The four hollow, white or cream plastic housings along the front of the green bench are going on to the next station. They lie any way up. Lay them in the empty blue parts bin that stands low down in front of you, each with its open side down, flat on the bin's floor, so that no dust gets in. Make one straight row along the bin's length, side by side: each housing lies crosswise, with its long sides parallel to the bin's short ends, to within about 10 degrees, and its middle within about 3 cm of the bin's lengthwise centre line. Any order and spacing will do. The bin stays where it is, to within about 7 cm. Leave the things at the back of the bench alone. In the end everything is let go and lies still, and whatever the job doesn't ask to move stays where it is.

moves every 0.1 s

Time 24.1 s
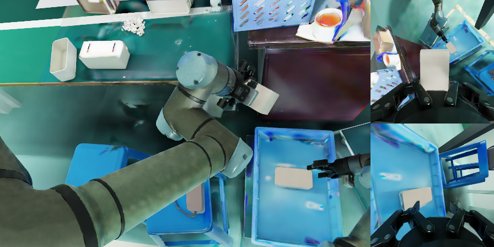C563 R590814325426567505436428527088 L519675355536586536447551432071

R485420505490510512500 L539556461502475488490
R484420504490511512500 L536558463502476488490
R485421504490510511500 L530560466501478489490
R485421504490511511500 L528559468501479490490
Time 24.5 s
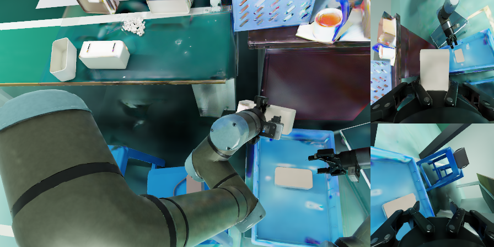C563 R584785326417556507452424544088 L532696342536580549478558422071

R486420504490510511500 L520547476501484493490
R485420504490511512500 L515535482501488495490
R485420504490510512500 L507518492500494497490
R485421504489511512500 L504509496500497498490
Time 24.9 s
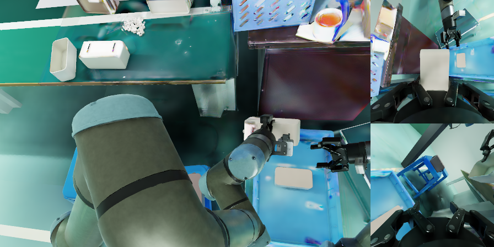C563 R577756327411544512471425560088 L537708336533577554492559420071

R485421503489510511500
R485421503489511511500
R485421504490510511500
R485421504490511512500
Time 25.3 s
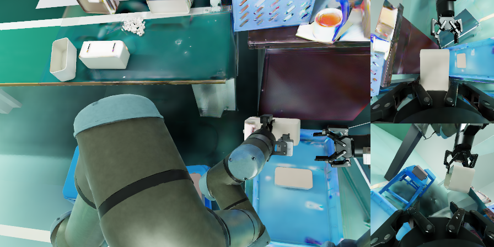C563 R572727328407532519491432573088 L537708336533577555493560420071

R486427503491509511500
R487435502492509510500
R492454502494506506500
R494469502496504504500
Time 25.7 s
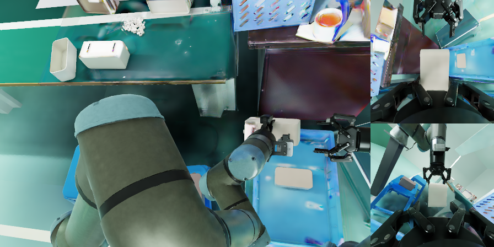C563 R567706329406524525506440580088 L537708336533577555493560420071

R498487501
R499494500
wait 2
R495500503
R489501505
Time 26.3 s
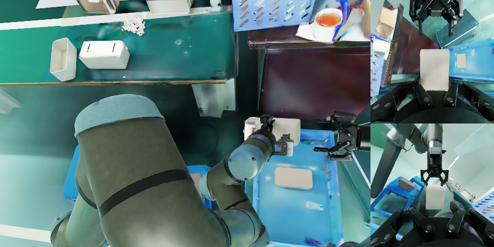C563 R567704329406523526507441580088 L537708336534577555493560420071

R479504508
R473506509499499500500
R473506508
R478505506
